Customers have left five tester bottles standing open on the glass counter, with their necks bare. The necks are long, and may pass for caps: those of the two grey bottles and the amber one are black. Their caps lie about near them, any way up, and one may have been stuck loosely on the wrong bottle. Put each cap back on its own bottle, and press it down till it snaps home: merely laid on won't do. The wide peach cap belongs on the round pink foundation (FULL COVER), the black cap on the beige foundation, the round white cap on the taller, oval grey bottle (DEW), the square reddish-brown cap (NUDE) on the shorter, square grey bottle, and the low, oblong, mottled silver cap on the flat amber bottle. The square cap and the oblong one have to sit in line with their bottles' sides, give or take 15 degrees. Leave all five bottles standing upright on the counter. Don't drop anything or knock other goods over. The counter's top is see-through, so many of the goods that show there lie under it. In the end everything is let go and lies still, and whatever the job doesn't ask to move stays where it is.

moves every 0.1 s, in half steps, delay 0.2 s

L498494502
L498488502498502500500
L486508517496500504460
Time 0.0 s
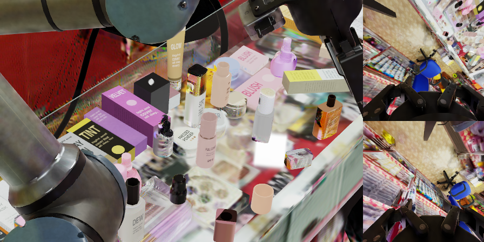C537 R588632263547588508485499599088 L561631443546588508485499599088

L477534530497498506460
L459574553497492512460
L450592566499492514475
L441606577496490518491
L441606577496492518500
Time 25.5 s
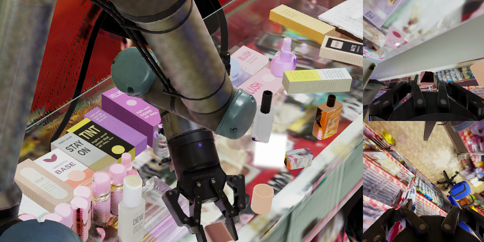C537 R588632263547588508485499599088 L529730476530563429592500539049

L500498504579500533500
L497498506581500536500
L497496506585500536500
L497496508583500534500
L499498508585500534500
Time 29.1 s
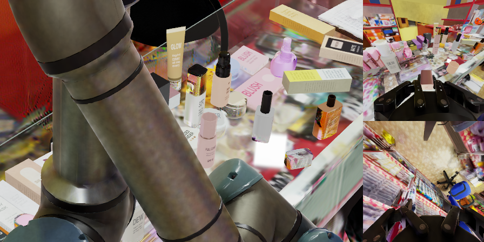C537 R588632263547588508485499599088 L529724482471563572593500537034

L533460601439528482490
L525470575457520488490
L528466585449524487490
L533462599437528488490
L542448632419534489490
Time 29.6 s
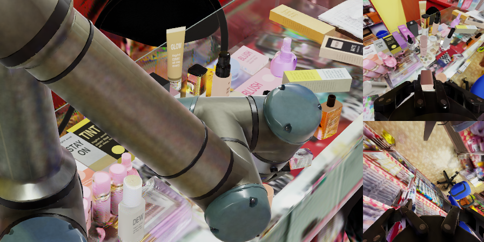C537 R588632263547588508485499599088 L535716499490588547598501520034

L543448628418534495490
L541448628420534499490
L539448628419534503490
L539448628419534507490
L534454612427532509490
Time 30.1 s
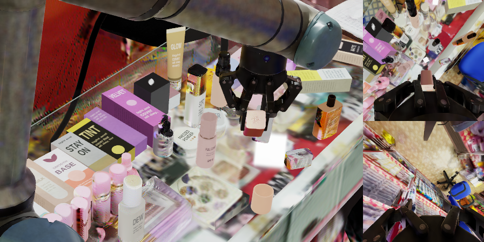C537 R588632263547588508485499599088 L545703529498599485600501492034

L529460599437528512490
L518476568457518510490
L514486547471512507490
L504496518488506503490
L503500508
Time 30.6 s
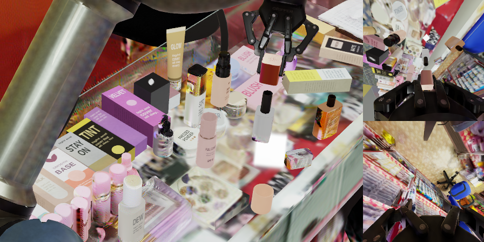C537 R588632263547588508485499599088 L551695549484582445596500473034

hold
hold
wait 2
L500514498500494500490
L500526498500490500490
L500538498500490500490
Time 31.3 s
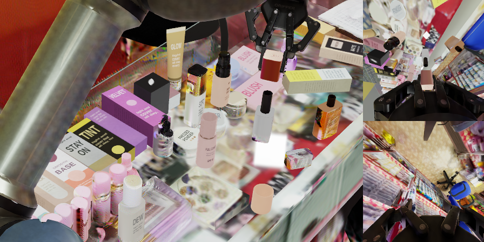C537 R588632263547588508485499599088 L551695550483581443596500472034

L500538500500494500490
L500536498
L500534498
L500542500
L500550500
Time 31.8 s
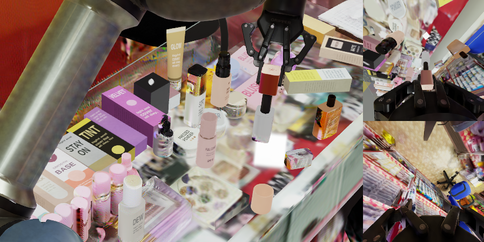C537 R588632263547588508485499599088 L551703550486581443597500477034

L500550500
L498542498
L500532500
L500524500
L500516500
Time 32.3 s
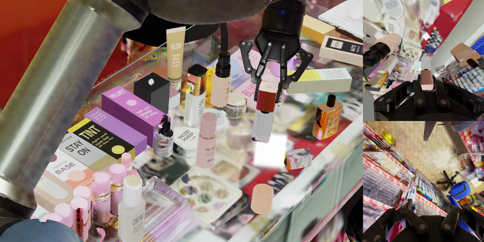C537 R588632263547588508485499599088 L551712550486581443597500477034

L500514500
L500512500
L500510500
L500508500
L500508500
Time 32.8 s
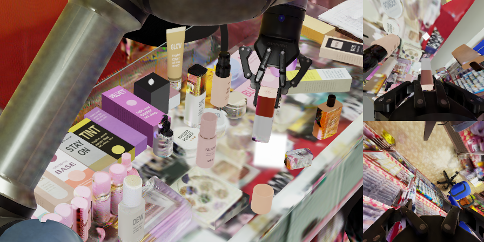C537 R588632263547588508485499599088 L551714550486581443597500477034

L500508500
L500508500
L498508500
L498508500
L498508500
L500508500
L500508498
L500504498500500500518
L498500500500500500518
L498482500500500500518
L500466500500500500513
L502424500
L502392500
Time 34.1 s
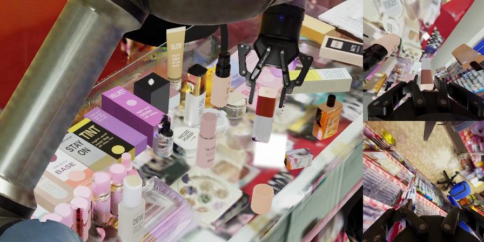C537 R588632263547588508485499599088 L551712550486581442597500477052

L507398495508494499500
L513426487514488497500
L526482474526476496515
L535518465535468495515
L547566450551454497514
